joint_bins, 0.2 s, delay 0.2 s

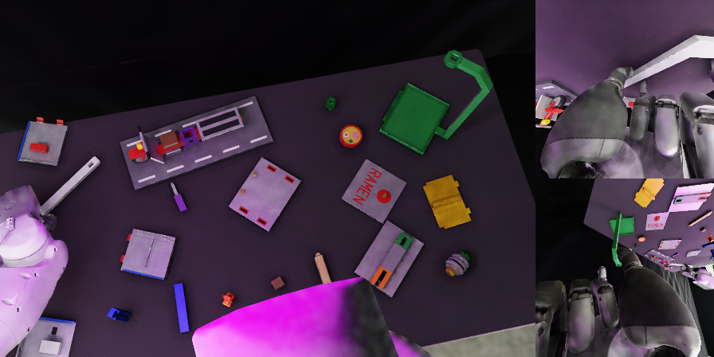R joints 95 -112 5 112 -103 15 7, 391 -488 344, 37 -7 -93, -91 18 -38, 42, tips -52 -68 202, -50 -121 201, -28 -77 98, -6 -78 91, 12 -85 82. L joints 72 -59 -11 73 -88 -7 -36, 518 428 15, 12 9 -99, 76 63 15, 26, tips -46 80 195, -46 115 196, -26 79 99, -6 81 93, 13 87 83. Camera 172 34 1059, 29 -6 -96, -21 -98 0

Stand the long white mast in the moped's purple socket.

128 128 128 128 128 128 128 112 128 128 128 128 128 128 128 128 128 128 128 128 128 128 128 128 128 128 128 128 128 127 0 128 128 128 128 128 128 128 128 128 128 128 128 128 128 128
